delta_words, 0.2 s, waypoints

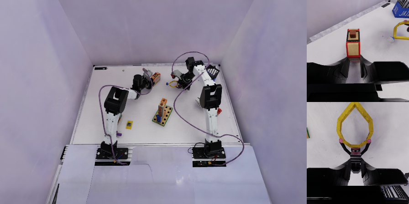R 225 891 660, -36 93 7, 24 1 97, 29. L -25 904 730, 63 25 73, 76 0 -65, 31. Camera 953, -2 86 51, 100 2 0

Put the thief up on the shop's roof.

R right 12 up 25 away 45 tipaway 11 cw 11 tipleft 5 close 29 L left 1 down 3 near 1 tipnear 1 close 31
